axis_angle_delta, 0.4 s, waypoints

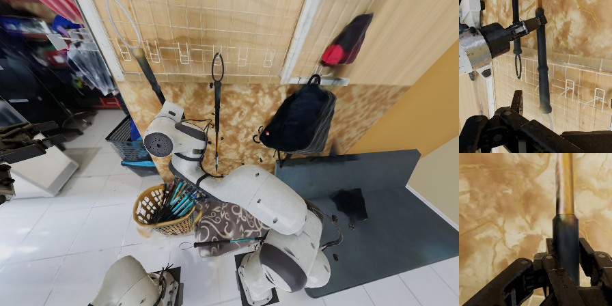R 570 125 1112, 95 10 -31, -17 96 -20, 27. L 369 386 1189, 65 -76 -5, 76 65 -2, 88. Camera -30 -20 1462, 68 -18 -71, -18 -98 9

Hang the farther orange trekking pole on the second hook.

right position: 3.5 2.9 -0.8; rotation: 0.95 -0.19 -0.25 11.0; gripper: 0.0
left position: 0.1 0.0 -0.1; rotation: -0.54 -0.61 -0.58 0.1
